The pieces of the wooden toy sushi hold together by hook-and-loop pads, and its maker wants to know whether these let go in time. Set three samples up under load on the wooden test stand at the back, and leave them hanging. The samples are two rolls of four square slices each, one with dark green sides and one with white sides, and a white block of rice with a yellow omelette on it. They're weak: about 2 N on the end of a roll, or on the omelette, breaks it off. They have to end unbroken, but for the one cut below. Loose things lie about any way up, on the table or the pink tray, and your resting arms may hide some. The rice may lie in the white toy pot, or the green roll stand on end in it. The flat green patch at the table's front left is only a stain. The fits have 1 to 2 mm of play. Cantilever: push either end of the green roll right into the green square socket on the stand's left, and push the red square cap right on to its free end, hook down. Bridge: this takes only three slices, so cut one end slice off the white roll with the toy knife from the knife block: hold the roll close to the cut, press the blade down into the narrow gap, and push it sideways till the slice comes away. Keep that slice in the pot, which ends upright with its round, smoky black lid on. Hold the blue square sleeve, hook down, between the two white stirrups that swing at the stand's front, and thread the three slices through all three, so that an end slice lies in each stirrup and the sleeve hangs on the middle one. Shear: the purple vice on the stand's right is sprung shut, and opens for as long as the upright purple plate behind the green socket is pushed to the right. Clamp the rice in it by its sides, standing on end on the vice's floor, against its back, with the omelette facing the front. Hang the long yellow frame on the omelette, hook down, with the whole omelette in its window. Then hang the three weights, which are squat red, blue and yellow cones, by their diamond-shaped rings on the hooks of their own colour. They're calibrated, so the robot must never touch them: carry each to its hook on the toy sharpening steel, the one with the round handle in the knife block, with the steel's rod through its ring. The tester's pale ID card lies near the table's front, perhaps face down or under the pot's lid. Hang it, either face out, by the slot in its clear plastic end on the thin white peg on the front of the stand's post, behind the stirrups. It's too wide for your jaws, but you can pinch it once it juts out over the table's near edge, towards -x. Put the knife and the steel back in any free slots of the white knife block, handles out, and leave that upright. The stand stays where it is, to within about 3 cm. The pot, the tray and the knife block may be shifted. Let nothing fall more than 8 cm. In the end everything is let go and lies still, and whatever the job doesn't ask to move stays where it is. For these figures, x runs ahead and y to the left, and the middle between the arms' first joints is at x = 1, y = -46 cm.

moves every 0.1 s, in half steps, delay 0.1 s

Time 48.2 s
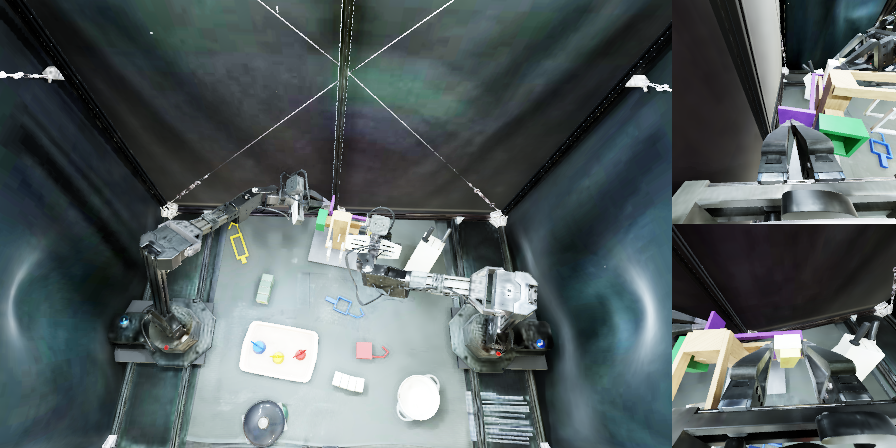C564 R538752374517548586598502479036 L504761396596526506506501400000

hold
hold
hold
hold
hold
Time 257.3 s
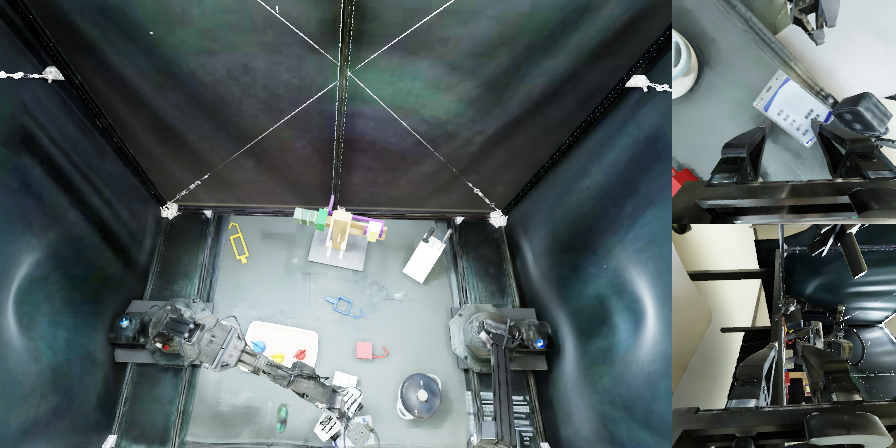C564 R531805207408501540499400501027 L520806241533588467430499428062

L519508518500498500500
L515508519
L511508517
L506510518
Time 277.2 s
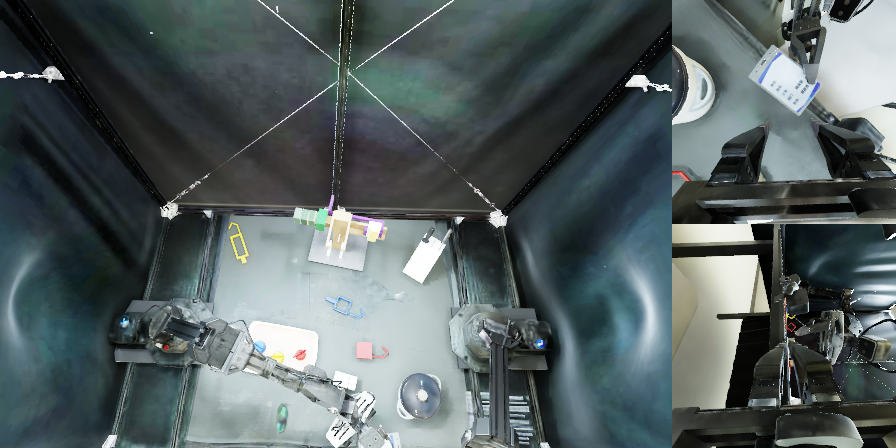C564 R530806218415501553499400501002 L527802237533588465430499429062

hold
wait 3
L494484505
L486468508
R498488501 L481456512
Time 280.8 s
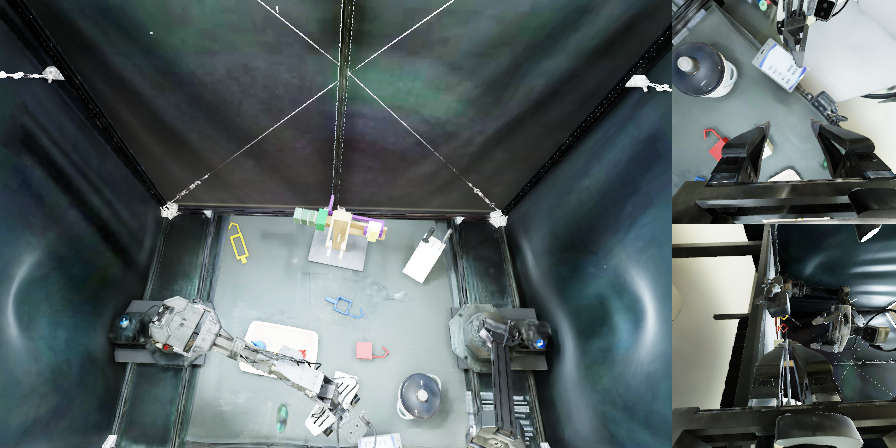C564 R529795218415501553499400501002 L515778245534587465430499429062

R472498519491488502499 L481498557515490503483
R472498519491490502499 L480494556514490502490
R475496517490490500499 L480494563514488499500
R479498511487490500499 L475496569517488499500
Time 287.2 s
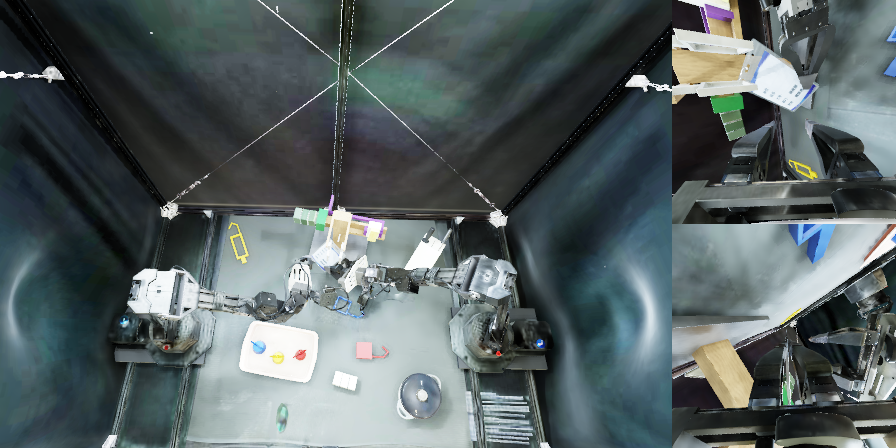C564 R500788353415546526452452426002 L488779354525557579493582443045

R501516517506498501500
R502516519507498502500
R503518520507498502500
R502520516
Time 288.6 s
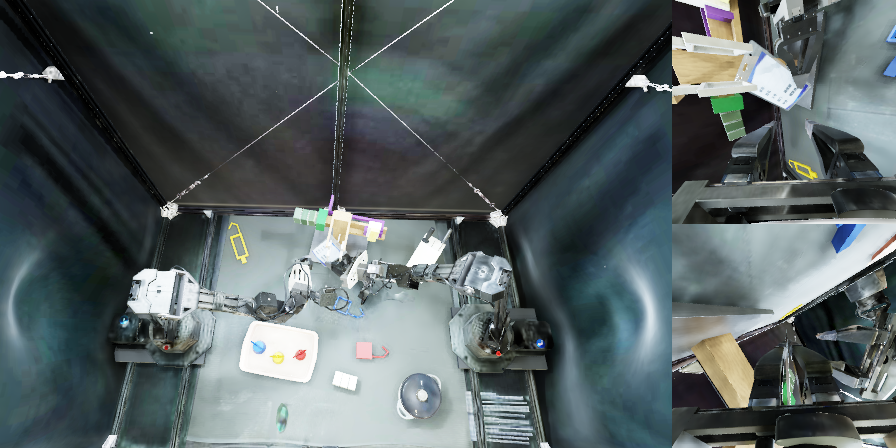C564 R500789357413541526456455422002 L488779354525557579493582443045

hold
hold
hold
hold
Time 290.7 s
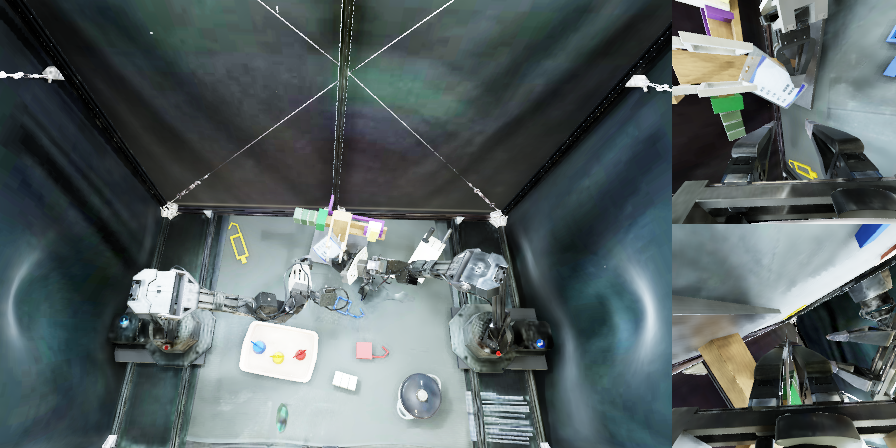C564 R501791361413542526456456422002 L488779354525557579493582443045

R504500505
R504500505
R504500505
R504500505
R502500503
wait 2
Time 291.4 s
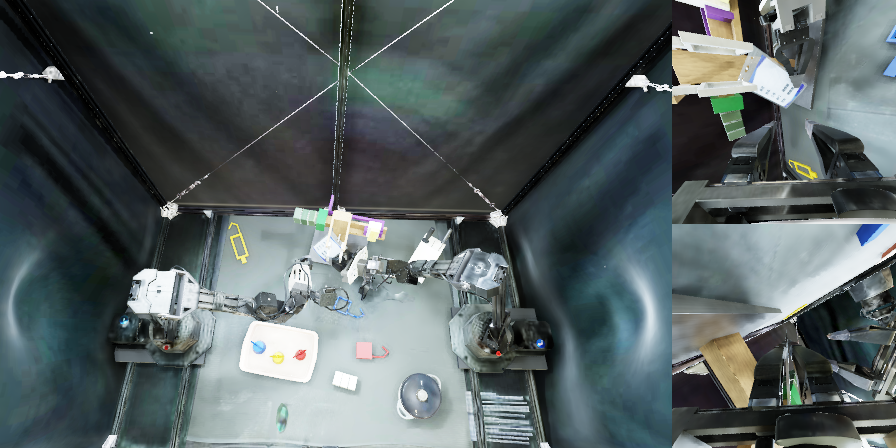C564 R501791361413541526455456422002 L488779354525557579493582443045

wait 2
R501500504
R502502506
R502502509
R501504512
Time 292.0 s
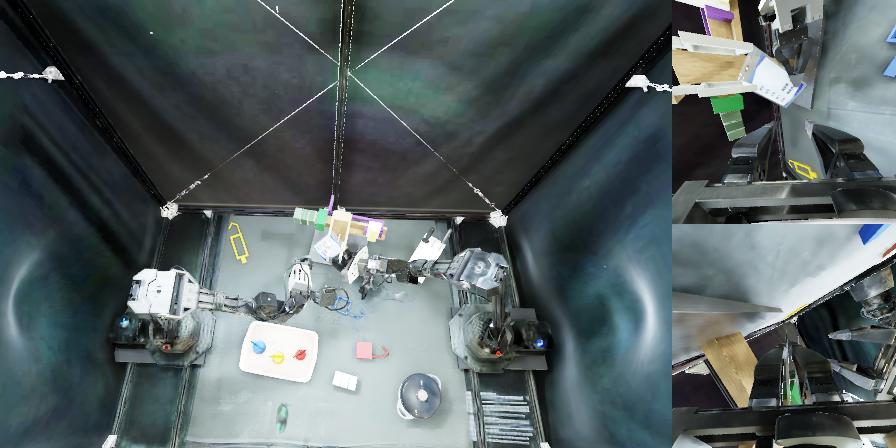C564 R501791362413542526455455422002 L488779354525557579493582443045

R500502510
R500502510
R499500508
R499500508
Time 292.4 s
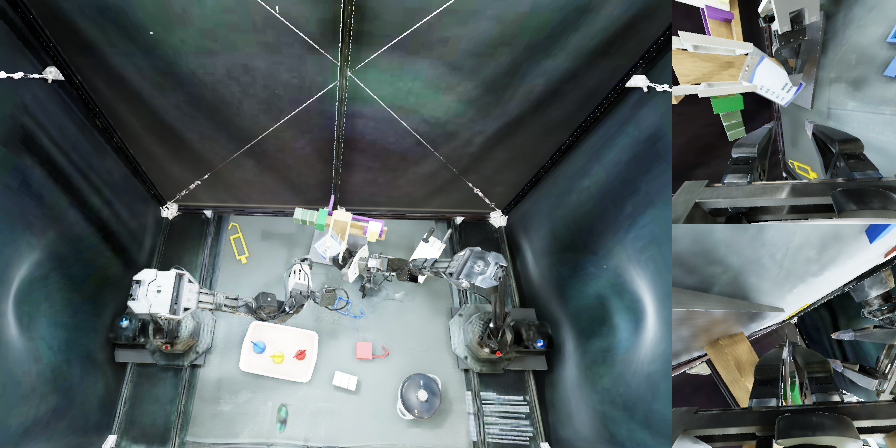C564 R501791362413542526456456422002 L488779354525557579493582443045

R500500507
R500500507
R502500506
R502500506
R500498507
R500498507
R502500506
R502500506
R500498507
R500498507
R502500506
R502500506
R502500506
R500498507
R500498507
R501500504
R501500504
R501500504
R501500504
R501500504
R501500504
R501500504
R501500504
R501500504500502500517 L501498502500500500504
R501500504500502500517
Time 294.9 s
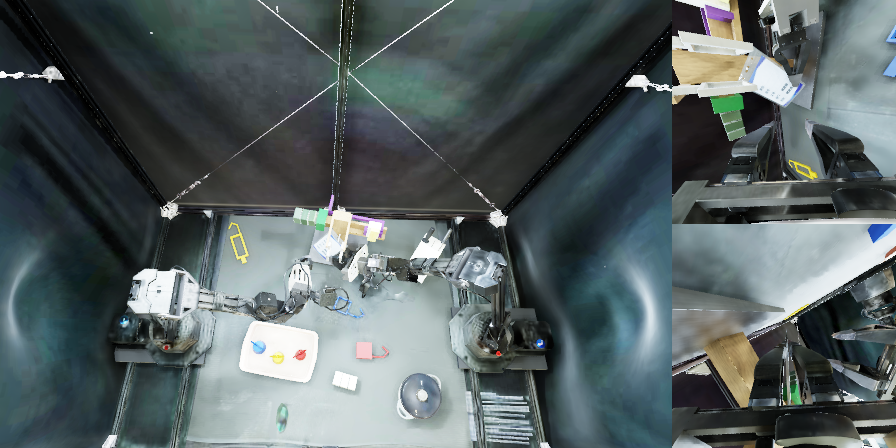C564 R501791363413542526456455422004 L488779354525557579493582443046

R501500502500500500512
R497502492
R496502488
R495502486
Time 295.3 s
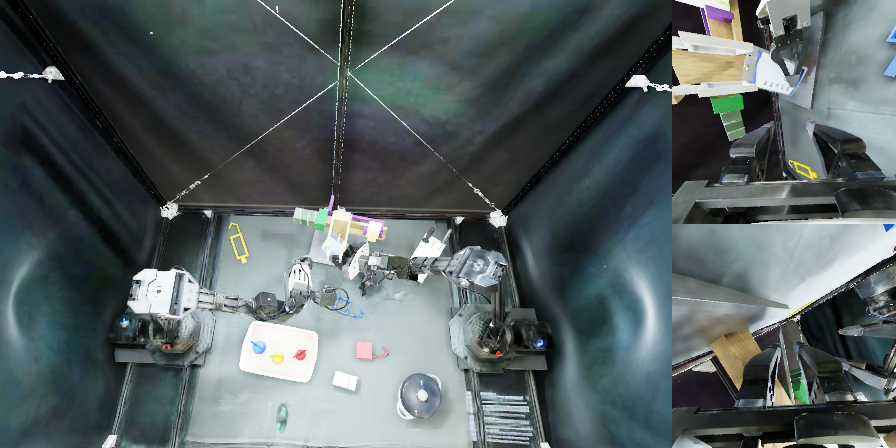C564 R502791365413541528454455423018 L488779354525557579493582443048

R494502489
R508494481 L506506495488508491500
R522486476 L511516491478516484500
R534482469 L510520490471522479500
R539474465 L507518490470522478500
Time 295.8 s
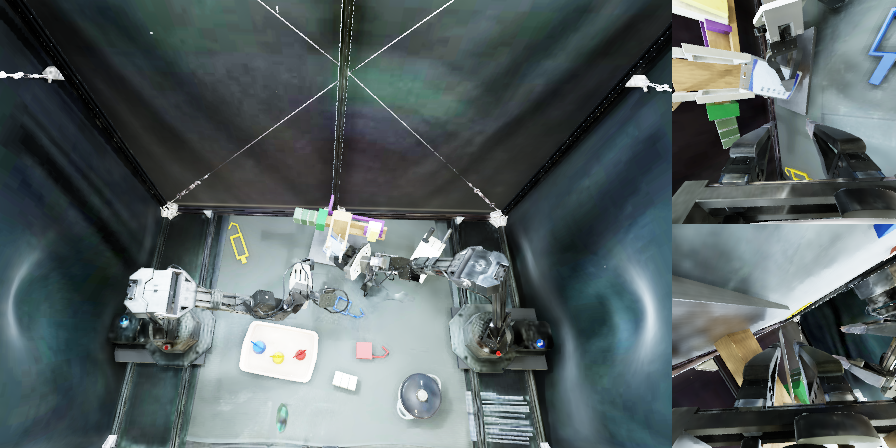C564 R504791364413542527454455423018 L490780352533561572493578437048

R535478460496500501500 L506518488470522480500
R527482457491504502500 L505518484470522480500
R517488449481510505500 L505518484467520480500
R508492441475512507500 L505518481467520480500
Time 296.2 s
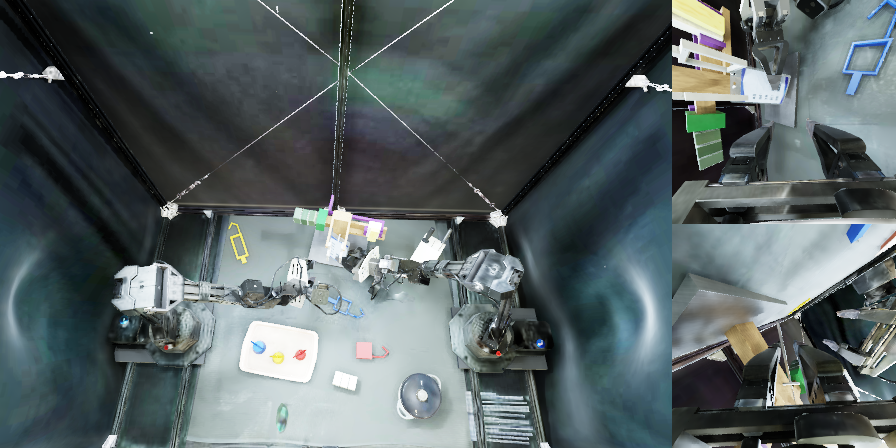C564 R510787361414541530452451427018 L493783349550567554492566425048

R505496431470514508500 L505518481465520481500
R505496431469516506500 L504520479467522483500
R508498428466518506500 L505518476465522481500
R508498428465518507500 L502518476464522482500
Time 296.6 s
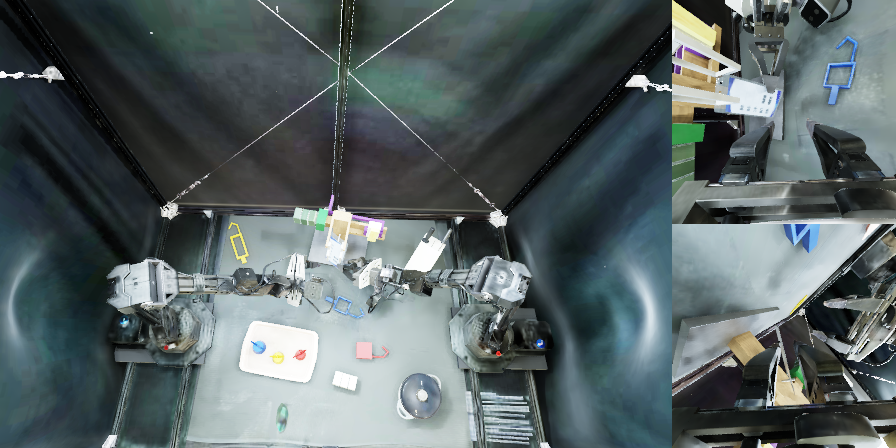C564 R511786353415542532447437443018 L496786346564569533488551415048

R510500427462520509500 L502520476465522484500
R512502427462520509500 L501524474463520485500
R514504426460520508500 L497530472462520486500
R516504425462520506500 L494532472462522486500
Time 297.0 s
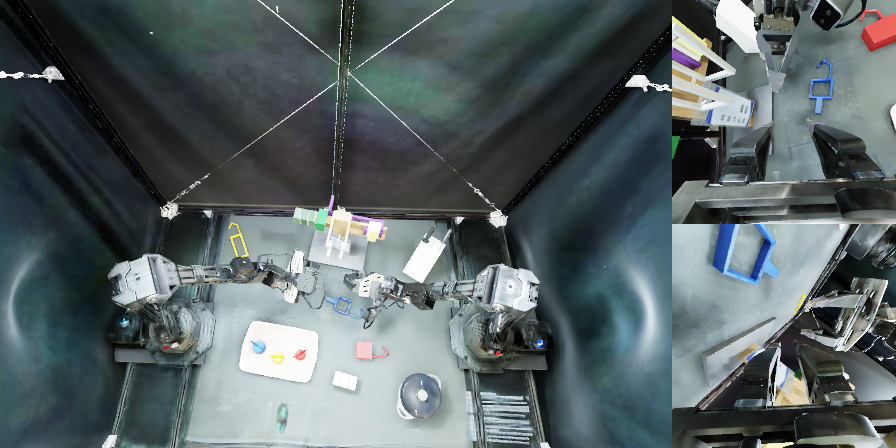C564 R512785344418545535445424467018 L498787343575566510481536409048

R515504428462520506500 L489532473462522486500
R516506425460520508500 L488528474462520486500
R518508428460520508500 L487526473463522488500
R518508428460518508500 L487524473463522488500
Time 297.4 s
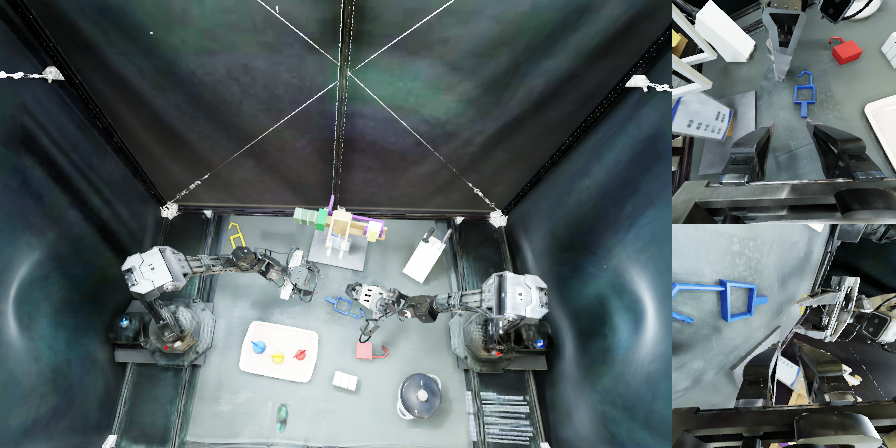C564 R514785334420548536446416494018 L497792338579559486470518406048

R518508428460520508500 L490516477466520486500
R520508427460518508500 L491512482467516487500
R520508424460518508500 L494506489480510490500
R521510429462520506500 L496500495491504494500
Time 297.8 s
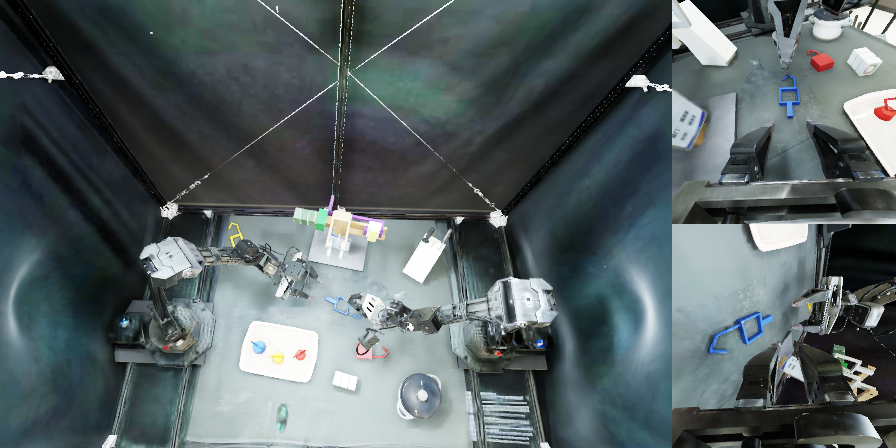C564 R516785325422552536453415522018 L495795335580550466460502408048

R521510426462520506500
R521508426460520508500
R521508429460520508500
R521506429462520506500
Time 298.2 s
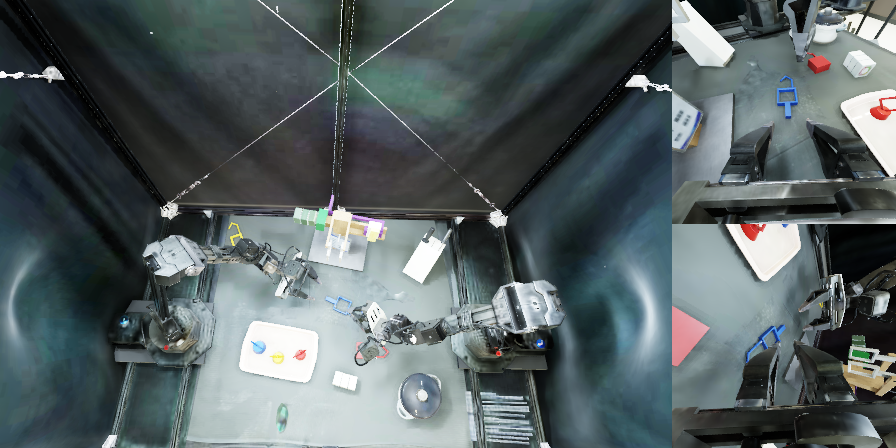C564 R519786315425556534462421548018 L495795334580548464459501409048

R521506426462520506500
R519504423462520506500
R516502422462520506500
R513500422463520508500
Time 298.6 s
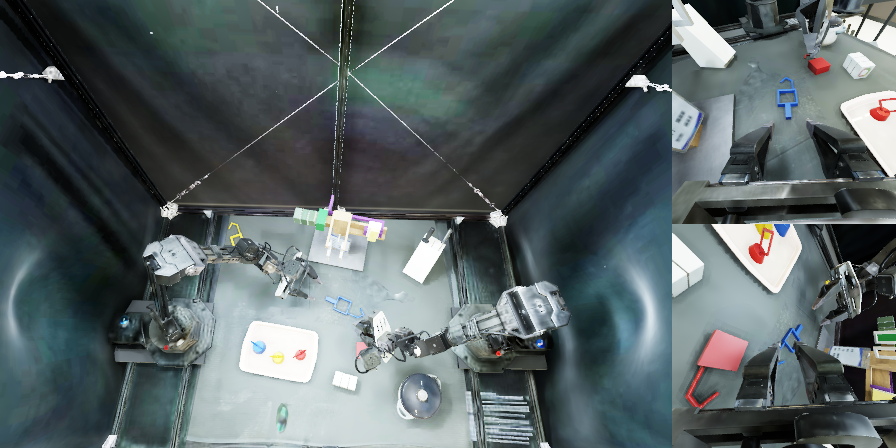C564 R522788305428562532474434570018 L495795334581547464459501409048

R513500422463520508500
R515500421462520506500
R515502421462520506500
R514500419462520506500
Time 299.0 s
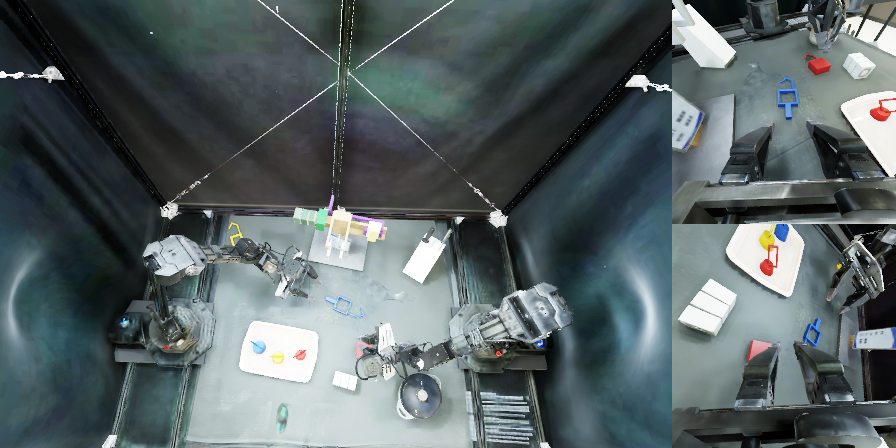C564 R525789294431566529490451587018 L495795335581547464459501409048

R512502417464520505500
R512506417464520502500
R512510417464520502500
R512512423468518502500
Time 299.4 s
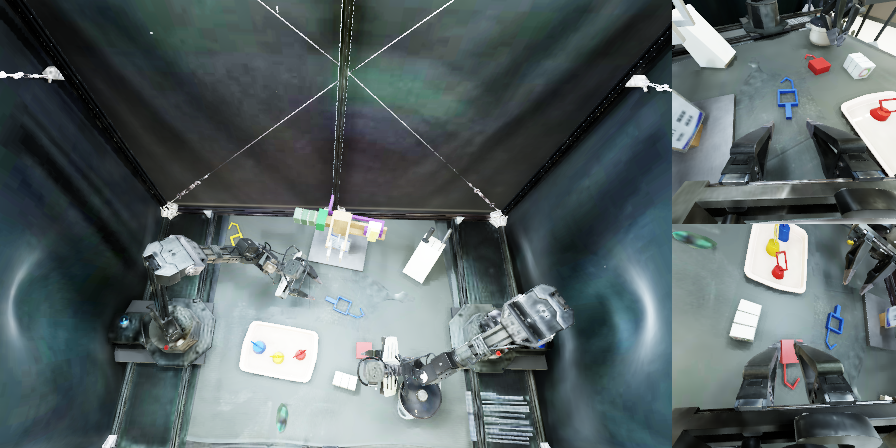C564 R527789283433570524506473596018 L495795335581547464459501409048

R508510441478510501500
R507508450483508501500
R505510454484508499500
R506508452484506499500
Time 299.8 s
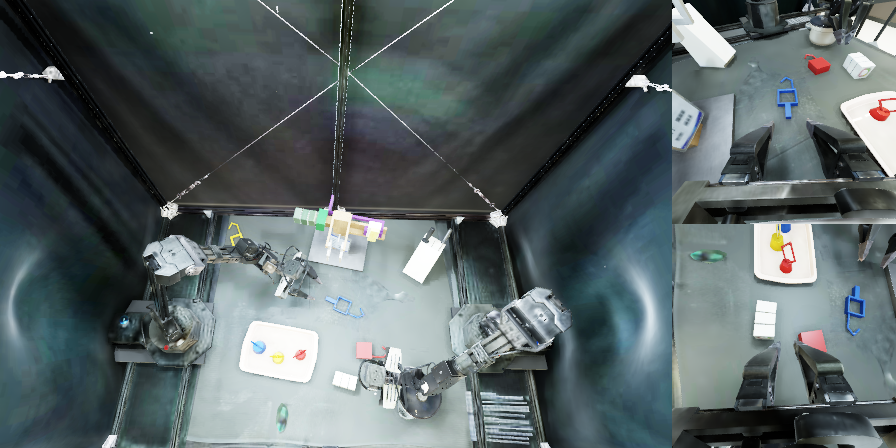C564 R529791275435573521518488598018 L495795334581547464459501409048

R507508457487502500500
R505508461490500500500
R502506463493500500500
R503506465493500500500
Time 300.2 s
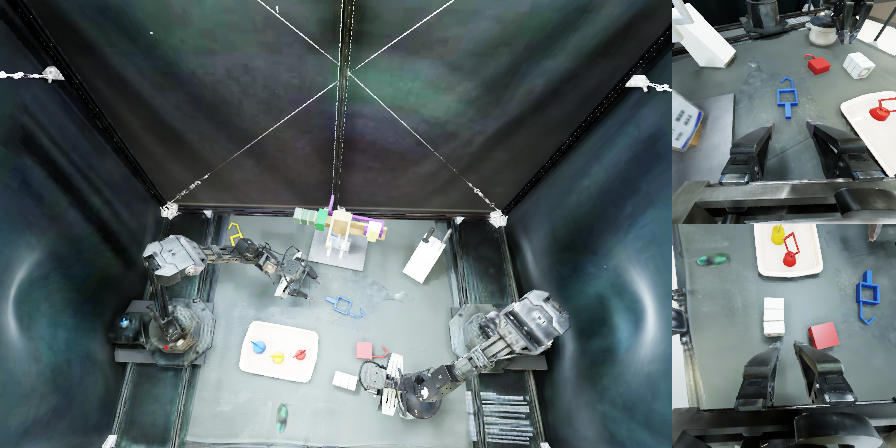C564 R529792271437575519525496597018 L495795334581547464459501409048

R504504466493498500500
R504506466493498500500
R504504472496496501500
R505504476498494501500
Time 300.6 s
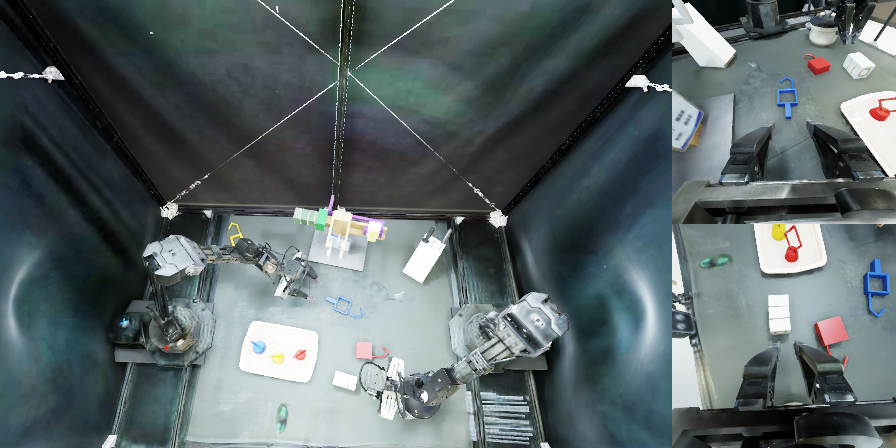C564 R529793268438576518528501596018 L495795334581547464459501409048

R503502480500492500500
R503502480500492500500
R502502483503492500500
R502500483503492500500
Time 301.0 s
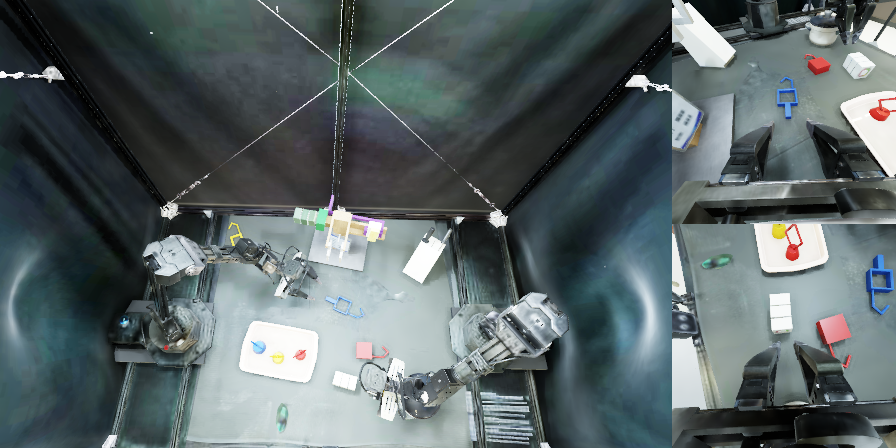C564 R530793267438576517529502596018 L495795334581547464459501409048

R502500483503492500500
R501500482503492500500
R502502483503490500500
R504500482503490500500
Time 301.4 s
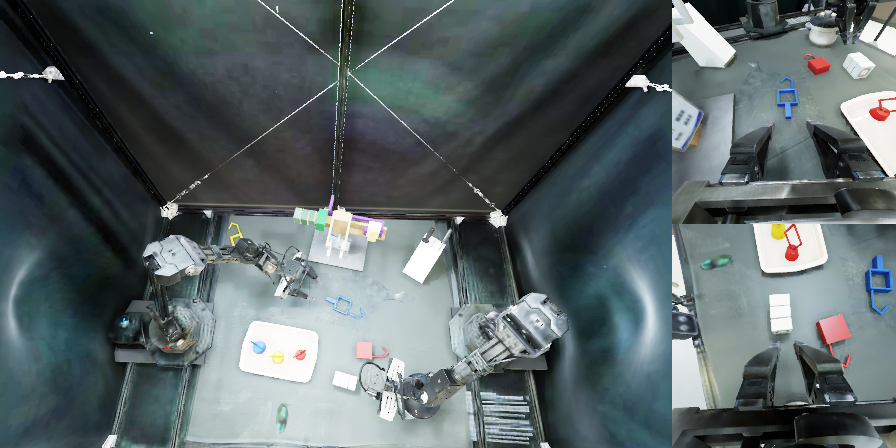C564 R529793267438576518530502595018 L495795334581547464459501409048

R504502482503490500500
R504502482503490500500
R502502483503492500500
R502502483503490500500
R503500485503490500537
R502500483503492500537
R502500483501492502523
R503500485503490500500
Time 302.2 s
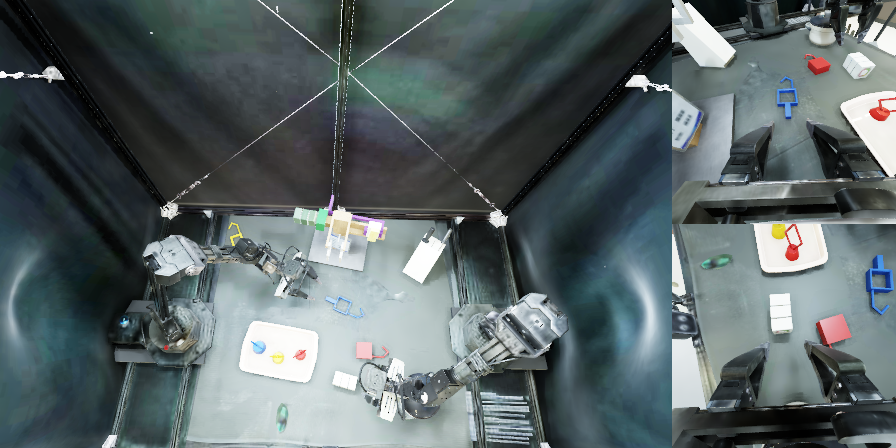C564 R529793267438576518530502595052 L495795334581547464459501409049

R503502485503490500500
R503502485503492500500
R502500483503492500500
R503502485503490500500
R503502485503490500500
R505502484503492500500
R503502485503492500500
R505502484503492500500
R503502485502492499500
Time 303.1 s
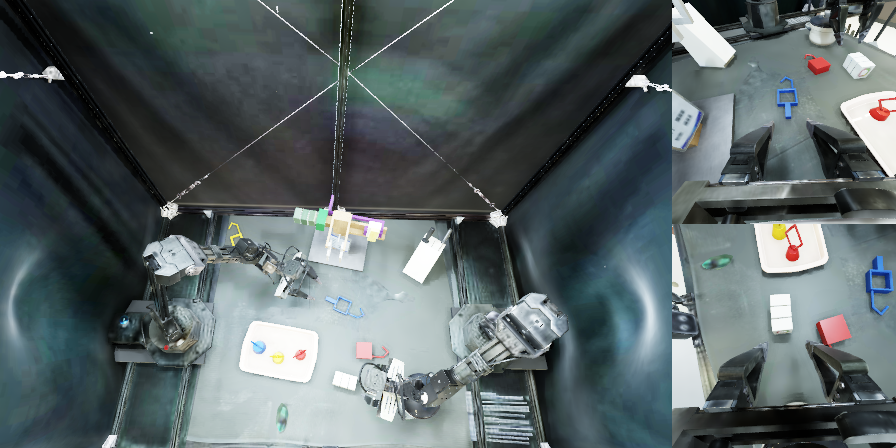C564 R529793267437576518529502596054 L495795334581547464459501409049

R503502485502492499500
R503500485503492500500
R501500484501492502500
R501500484501490502500
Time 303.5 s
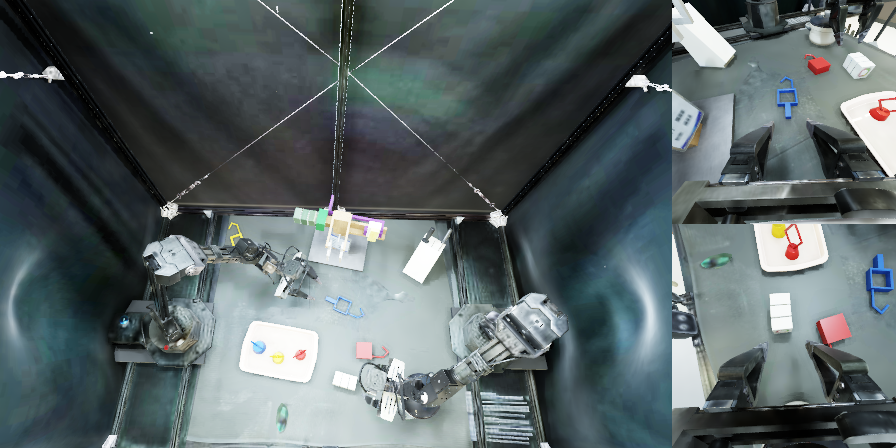C564 R530793267438576518530502596054 L495795334581547464459501409049

R502500486501490502500
R502500486503492500500
R505500486503492500500
R505500486503492500500
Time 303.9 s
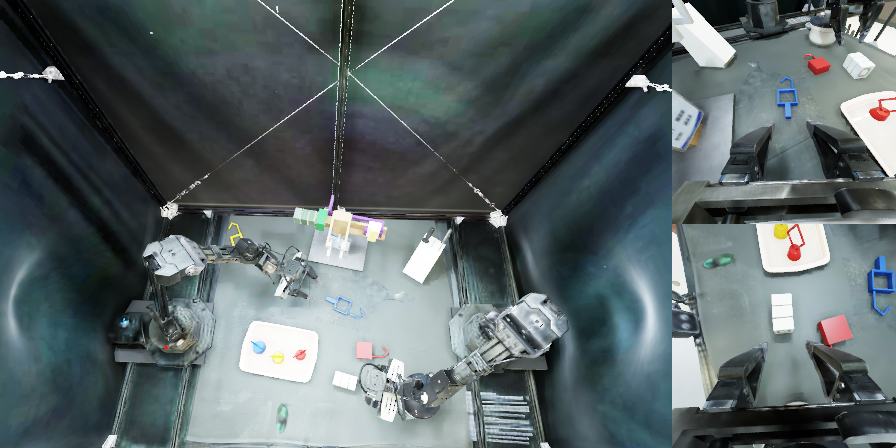C564 R529793267437576517529502596054 L495795334581547464459501409049

R491516492503492500500 L512516496500500500485
R482528496503492500500 L523528490500500500485
R482526496501494502500 L523524490499500498491
R480522497501494502500 L527518489
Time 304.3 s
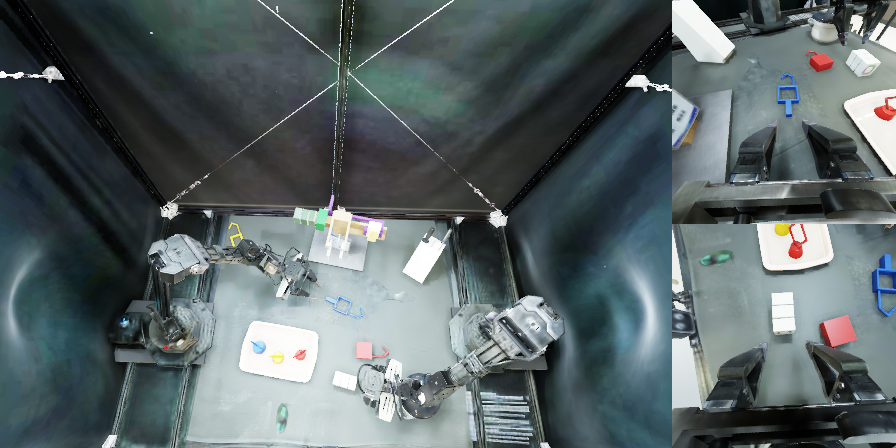C564 R528796267438576517528502596054 L496799334581548465460500408035

R482522493503492500500 L526516491
R482522493503492500500 L526514491
R487518493503494500500 L523510490
R488514491500494500500 L522508493
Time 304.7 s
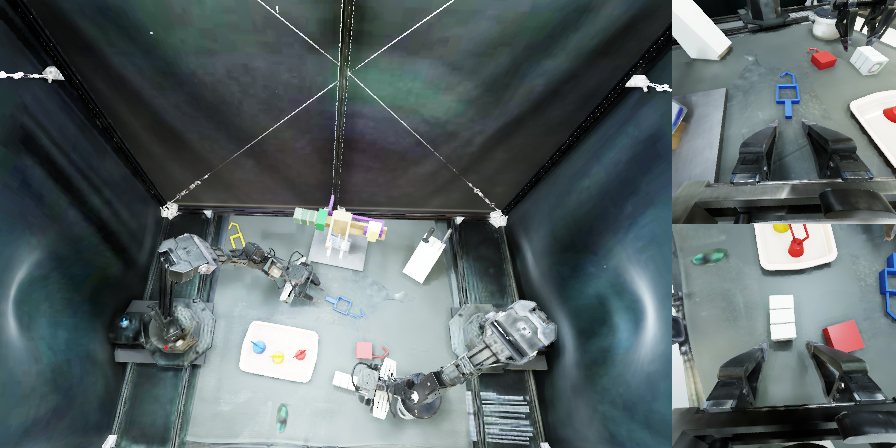C564 R525800268437576517528501596054 L498802333581547465460499408034

R493508490500494500500 L518504494
R493510490501494502500 L518504494
R493510490501494502500 L518506494
R491512492503492500500 L520506493
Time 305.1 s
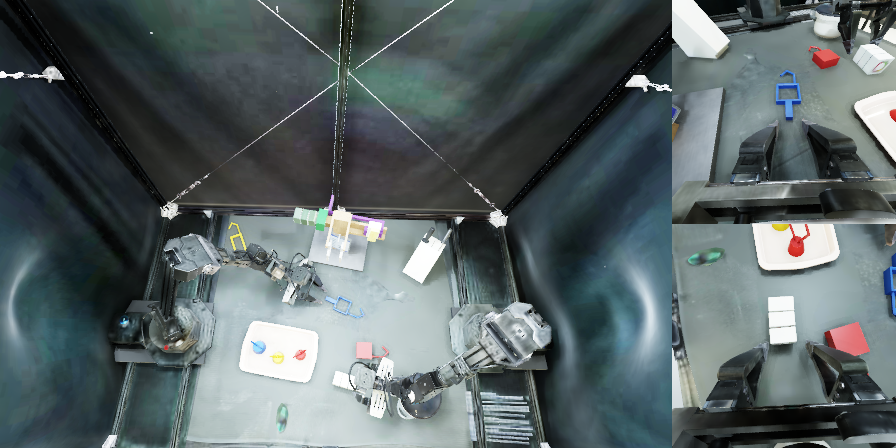C564 R523801269437576517528502596054 L500804332581547465461499408034

R493508490503492500500 L518502494
R496504491500494500500 L514498495
R499502488 L512496496
R500502490 L510494497
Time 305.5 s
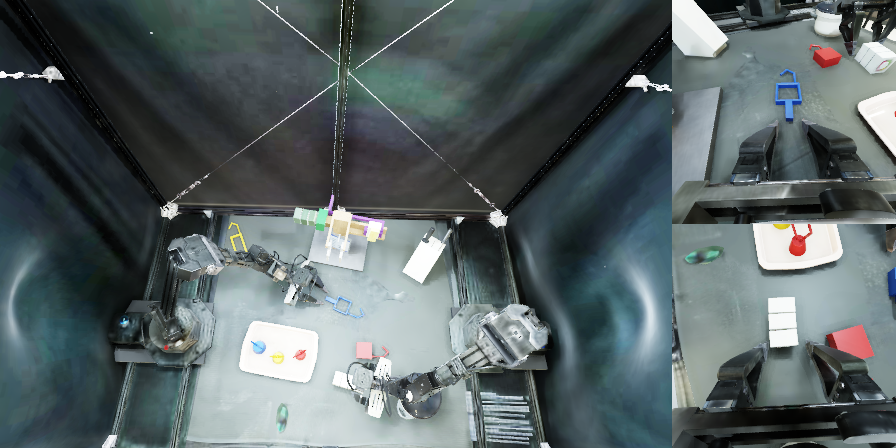C564 R522803269437576517528502596054 L501805332581547465461499408034

R500500490503494500500 L510496497
R501500489503494500500 L510494497
R501500489503494500500 L510494497
R503502488503494500500 L510494497
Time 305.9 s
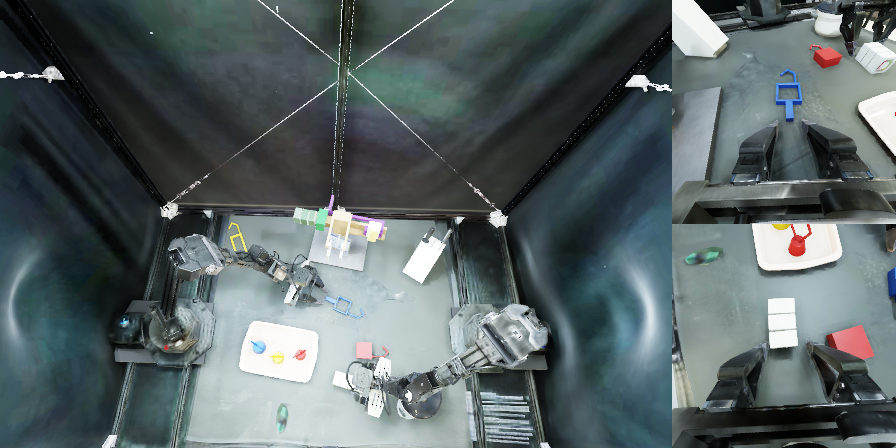C564 R522803269438576517528502596054 L501805332581547465461499408034

R502500486501492502500 L510494497
R500500487500492500500 L510494497
R503502488502492499500 L510494497
R504502489502494499500 L506496495
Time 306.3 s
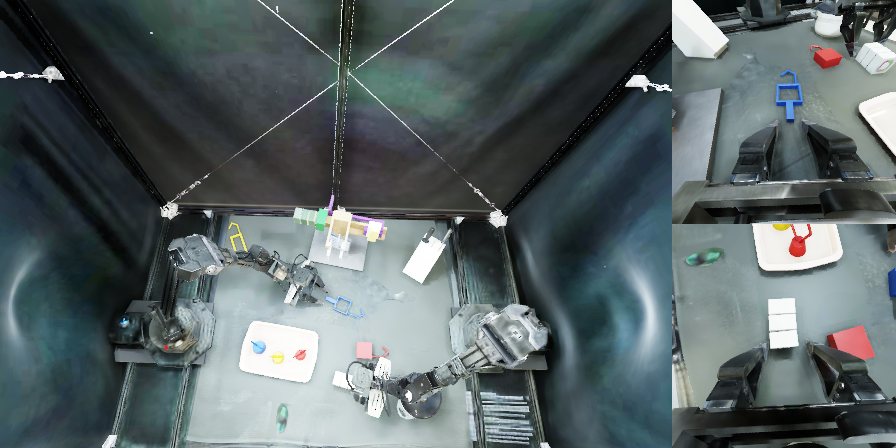C564 R522803269437576517528502596054 L502805332581547465460499408034

R501500489503494500500 L503498498
R501500489503494500500
R501500489503494500500
R500500487503492500500
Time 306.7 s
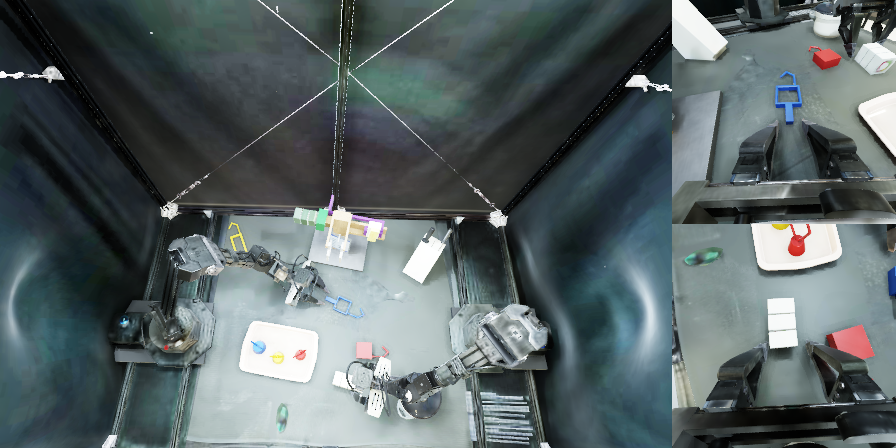C564 R522803269438576517529502596054 L502805331581547464460500408034

R503502488503492500500
R502502486503492500500
R502500486503492500500
R503500488502492499500
R503500488500492500500
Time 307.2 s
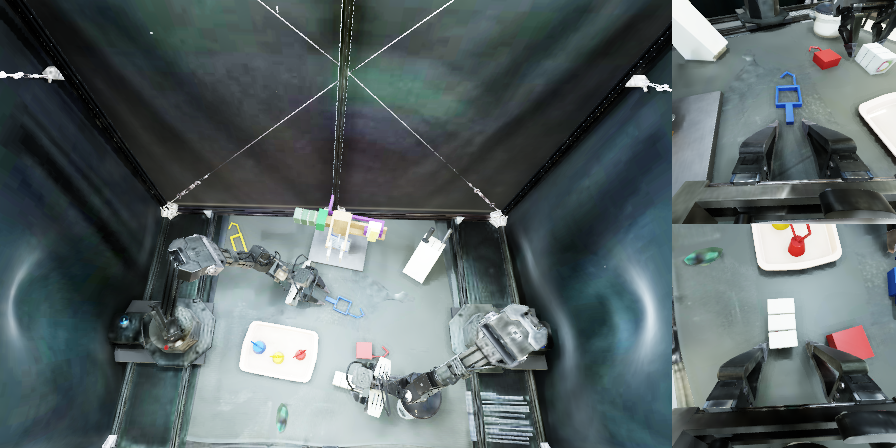C564 R522803269438576517528502596054 L502805331581547464460500409034

R502500486501492502500
R501498489501494502500
R501500489503494500500
R503500488503494500500
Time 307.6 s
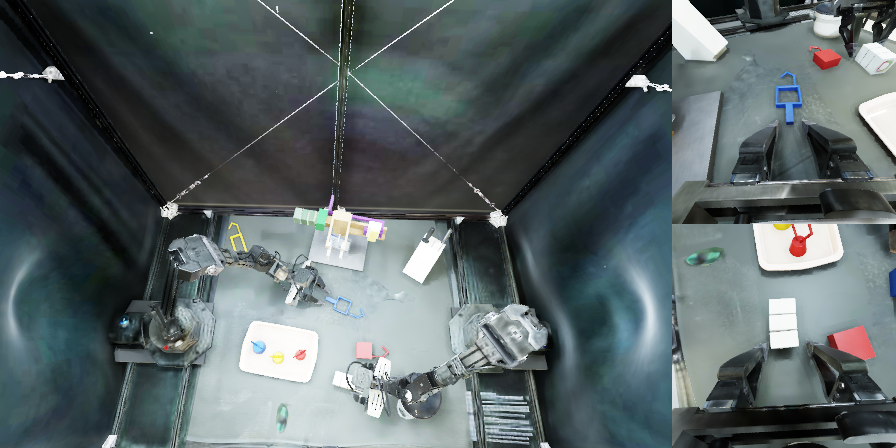C564 R522803269437576517528502596054 L502805331581547464460500409034

R504500489503494500500
R503500488502492499500
R503500488502492499500
R503500488503492500500
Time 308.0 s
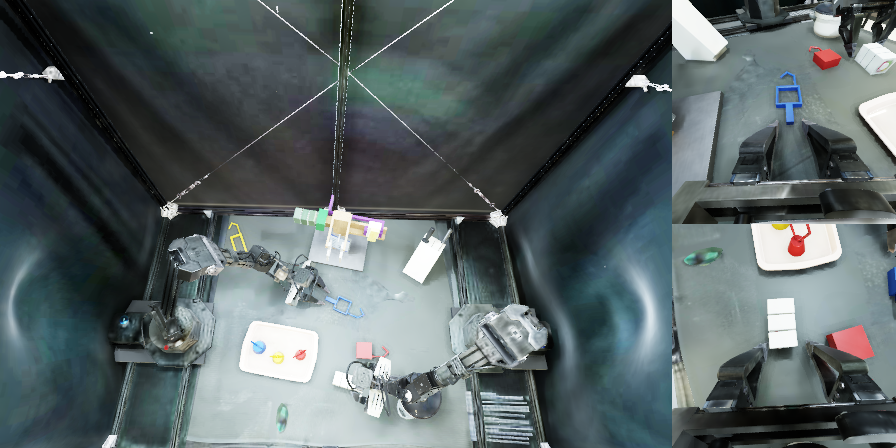C564 R522803269438576517528502596054 L502805332581547464460500409034

R500500487501494502500
R500498487501494502500
R503500488503494500500
R503500488503492500500
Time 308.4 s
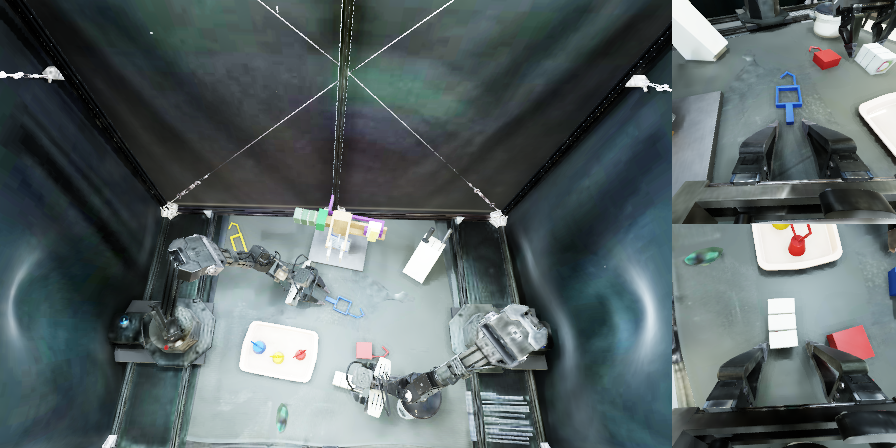C564 R522803269438576517528502596054 L502805331581547464460500409034

R502500486502492499500
R502500486500492500500
R502500486501494502500
R501500489501494502500
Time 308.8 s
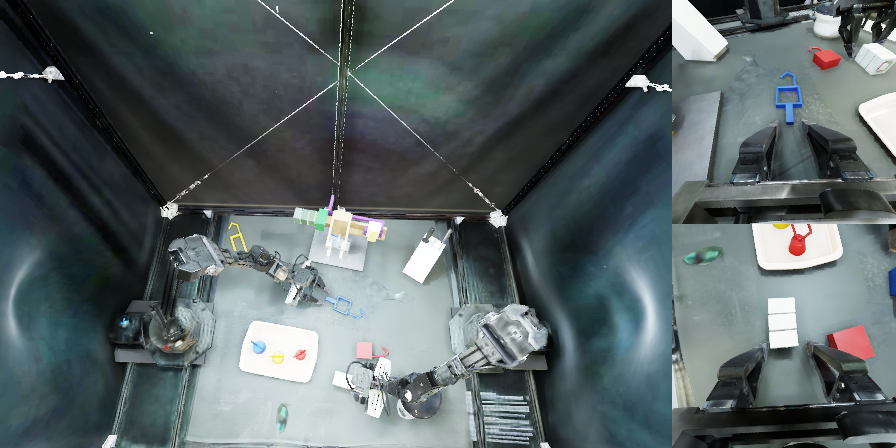C564 R522803269438576517528502596054 L502805331581546464460500409034

R503500488503494500500
R503500488503492500500
R505500486503492500500
R503500488503492500500
R505502486502492499500
R503502488502492499500
R503500488503492500500
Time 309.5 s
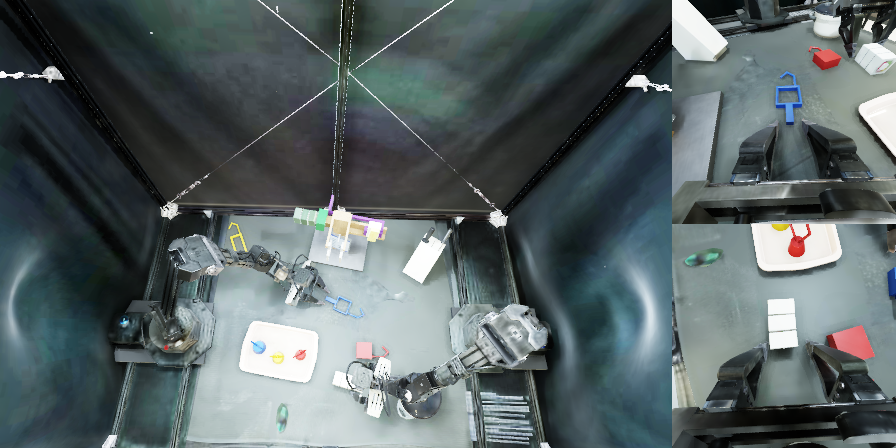C564 R522803269437576517529502596054 L502805331581546464460500409034

R503500488503492500500
R503500488503492500500
R503500488503494500500
R503500488503494500500
R503500485502492499500
R503502485500492500500
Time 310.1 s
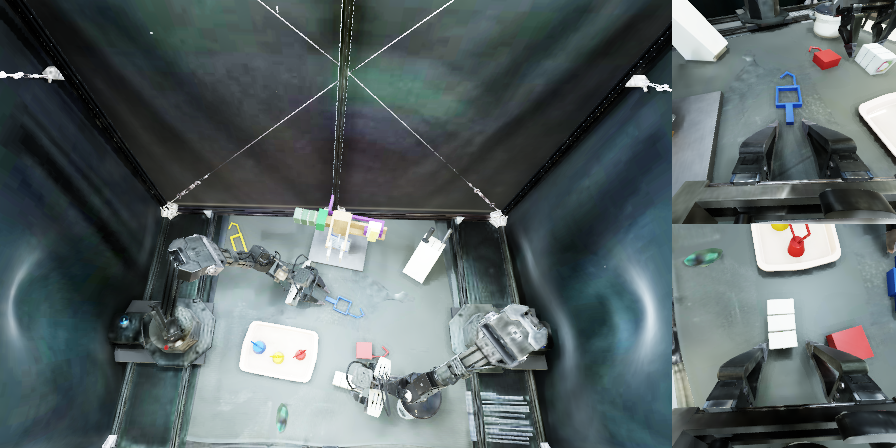C564 R522803269438576517529502596054 L502805331581546464460500409034

R502500486501492502500
R502500486503492500500
R505500486503492500500
R505500486502494499500
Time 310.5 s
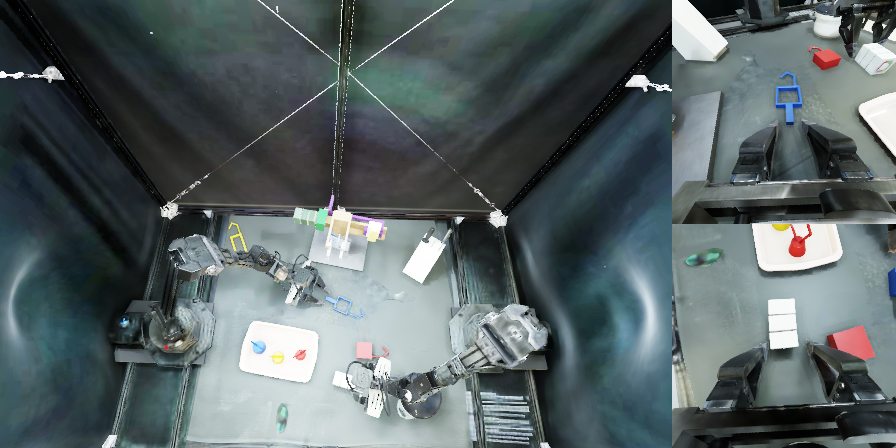C564 R522803269437576517528502596054 L502805331581546464460500409034

R503500488502494499500
R503500488503492500500
R502500486503492500500
R502500486503492500500
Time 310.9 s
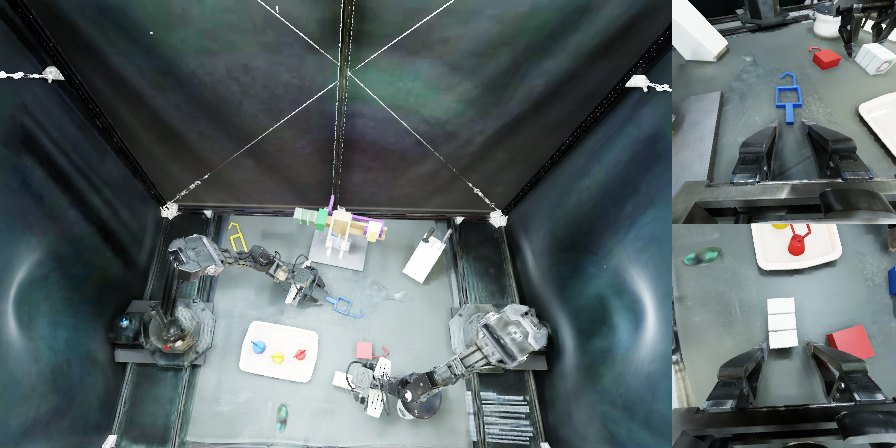C564 R522803269438576517529502596054 L502805331581546464460500409034

R502500486503492500500
R502500486503492500500
R503500485501492502500
R503500485501492502500
R503502488503494500500
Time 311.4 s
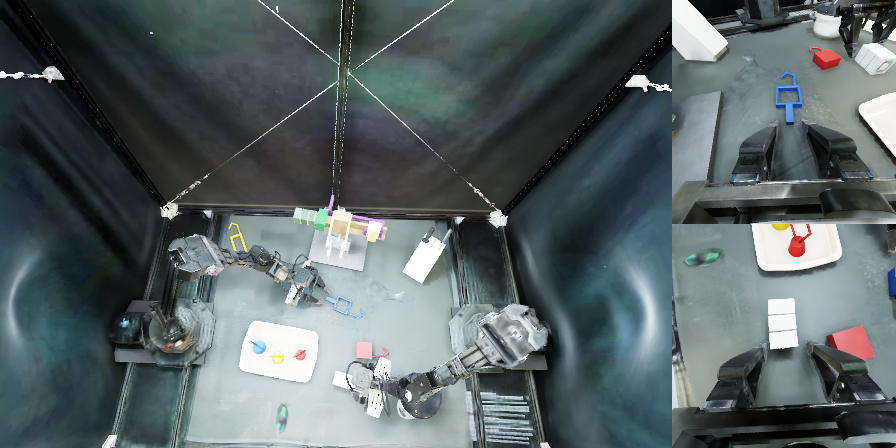C564 R522802269437576517529502596054 L502805331581546464460500409034

R506502488502494499500
R504502489502492499500
R505500486502492499500
R505502486503492500500
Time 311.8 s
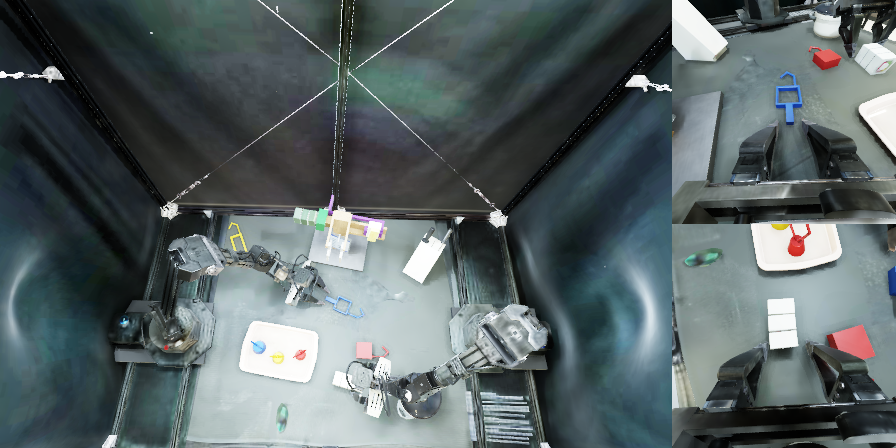C564 R522803269438576517529502596054 L502805331581546464460500409034

R503500488503492500500
R503500488503492500500
R505502486503492500500
R505500486503492500500
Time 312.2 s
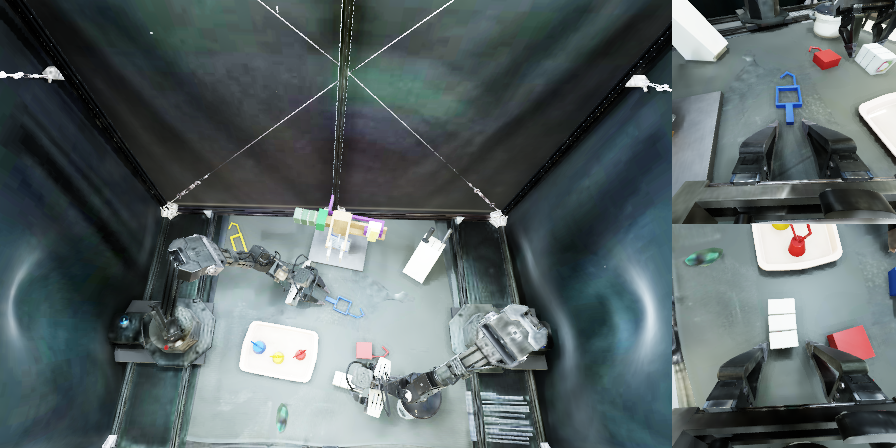C564 R522803269437576517529502596054 L502805331581546464460500409034

R505500486503494500500
R504500489502494499500
R505500486502492499500
R503502485503492500500
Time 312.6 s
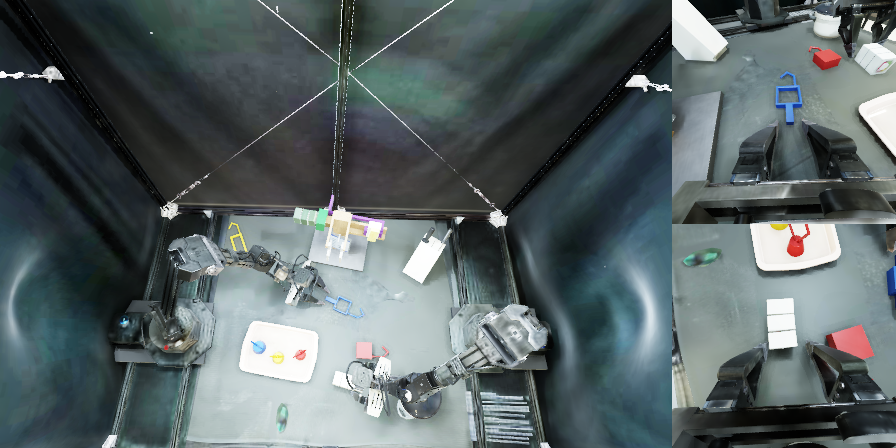C564 R522803269438576517529502596054 L502805331581546464460500409034

R503500485501492502500
R502500486501492502500
R503500488502492499500
R505500486502492499500
